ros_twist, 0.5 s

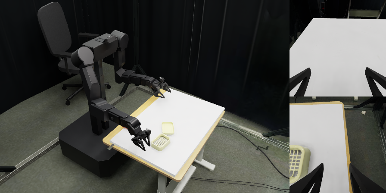R 626 -349 76, 64 -5 -77, -8 -100 1, 45. L 439 232 72, 92 0 -38, 1 -100 0, 99. Camera 1246 -1299 1225, -46 69 -56, 83 55 0

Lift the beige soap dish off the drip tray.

right_twist: {linear: {x: -0.009, y: 0.088, z: 0.011}, angular: {x: 0.02, y: 0.00, z: -0.02}}
right_gripper: {position: 0.046}
left_twist: {linear: {x: 0.000, y: 0.000, z: 0.000}, angular: {x: 0.00, y: 0.00, z: 0.00}}
left_gripper: {position: 0.099}
